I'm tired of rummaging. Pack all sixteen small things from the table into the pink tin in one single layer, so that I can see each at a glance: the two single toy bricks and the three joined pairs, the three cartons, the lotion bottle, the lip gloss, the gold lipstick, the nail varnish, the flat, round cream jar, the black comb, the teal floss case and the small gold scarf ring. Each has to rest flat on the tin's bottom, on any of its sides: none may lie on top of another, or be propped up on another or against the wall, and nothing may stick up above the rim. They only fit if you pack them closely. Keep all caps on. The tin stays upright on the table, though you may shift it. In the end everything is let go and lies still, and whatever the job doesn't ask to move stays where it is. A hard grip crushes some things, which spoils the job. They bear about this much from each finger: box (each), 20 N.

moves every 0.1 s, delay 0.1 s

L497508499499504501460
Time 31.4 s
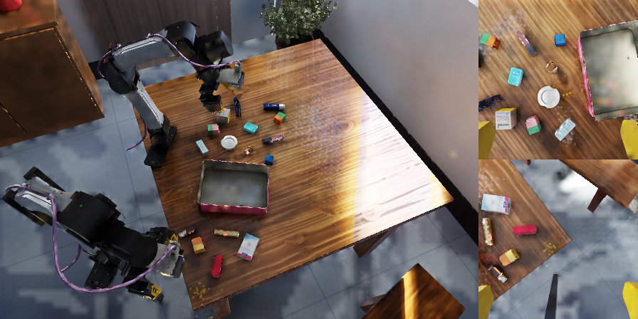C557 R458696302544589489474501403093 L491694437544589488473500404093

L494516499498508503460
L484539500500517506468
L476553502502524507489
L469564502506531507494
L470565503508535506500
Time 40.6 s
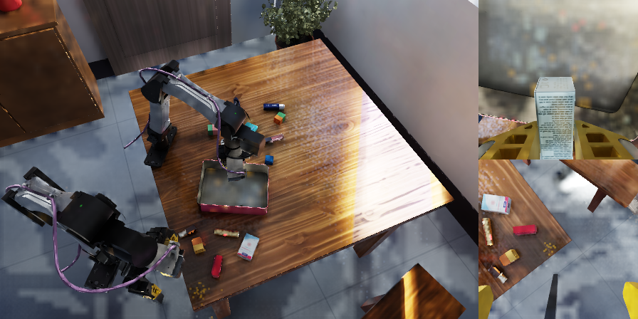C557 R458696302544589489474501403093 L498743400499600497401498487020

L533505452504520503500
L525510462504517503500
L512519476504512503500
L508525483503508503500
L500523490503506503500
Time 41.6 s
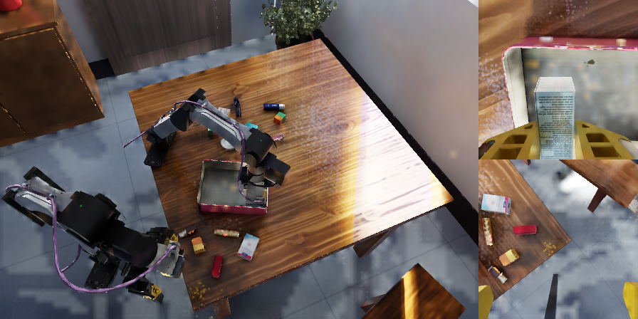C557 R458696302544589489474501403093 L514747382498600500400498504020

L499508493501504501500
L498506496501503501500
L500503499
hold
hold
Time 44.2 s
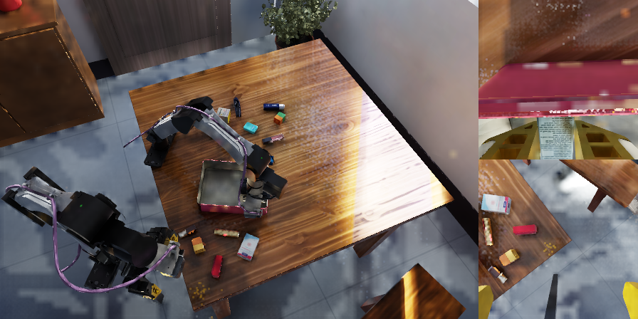C557 R458696302544589489474501403093 L514764380499600498400499510020

L499504500496499501500
L499502500
hold
L499499498
L499499499
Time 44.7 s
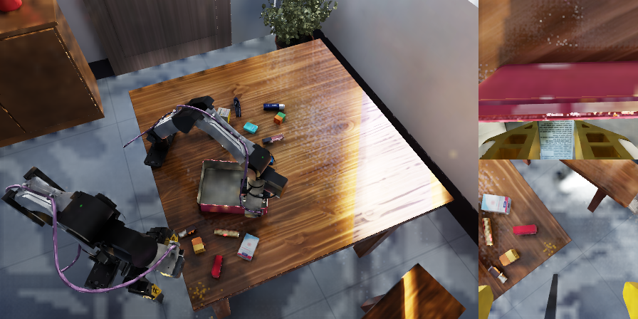C557 R458696302544589489474501403093 L514766380497600495400497508020

L498499499499500500514
L498499499500500500509
L499497499
L500495499
L500495499
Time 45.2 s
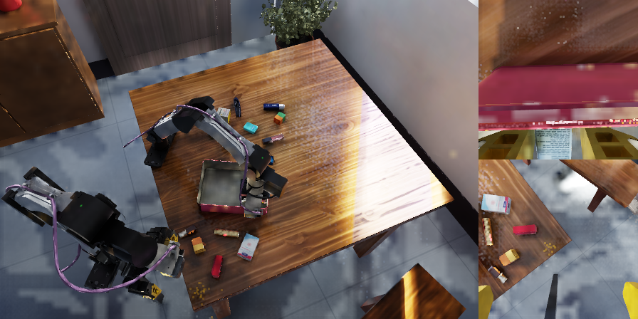C557 R458696302544589489474501403093 L513767380497600495400497508030

L501495499
L500496499
L498489501501500501500
L495482503501500502500
L493464504502500503500
L491448505502500503500
L494440508501498501500
L495439512500496500500
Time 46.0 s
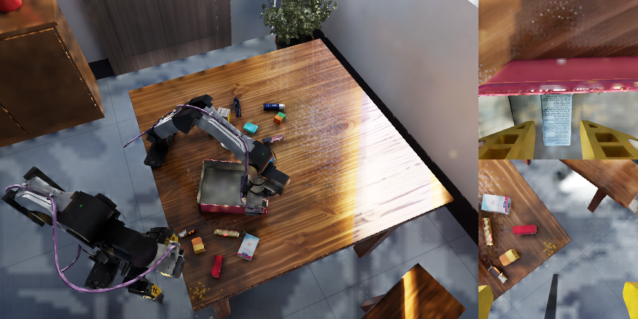C557 R458696302544589489474501403093 L514759380496600495400497508030

L497457531500488499500
L502474549499480498500
L499489571500472500528
L500496580501468500528
L502498578500467498516
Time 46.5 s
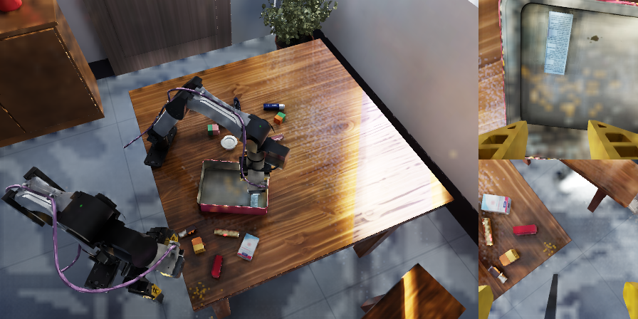C557 R458696302544589489474501403093 L513747396498600494401497490049

L503497576500467497500
L503497575500467496500
L503497576501467497500
L502498577501467497500
L501499577501467497500
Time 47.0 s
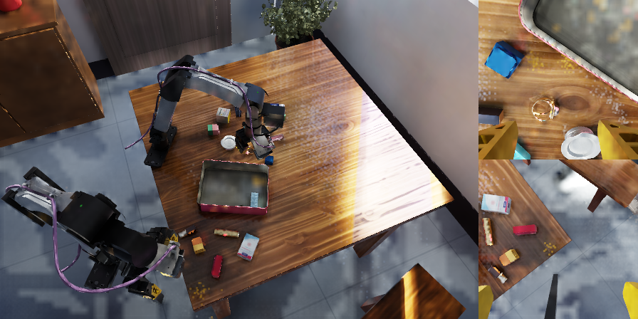C557 R458696302544589489474501403093 L512747428499600494414496449057

L500499577501467497500
L501498576502468497500
L502502565502473497500
L503507555502478497500
L503515538502487498500
